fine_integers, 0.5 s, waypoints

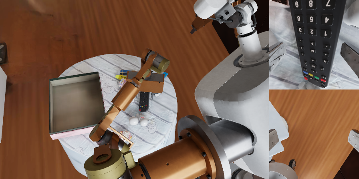R 437 -463 111, 32 0 -95, 0 -100 0, 84. L 349 4 36, 0 0 -100, -75 -66 0, 63. Camera -84 460 1005, 42 -38 -83, -67 -74 0
43744,-46294,11057,-30982,85,-5062,8386,34913,364,3603,28626,-12881,5,6269

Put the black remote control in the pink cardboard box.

43744,-46294,11057,-30982,85,-5062,8386,34702,280,1727,28620,-12824,-39,1929
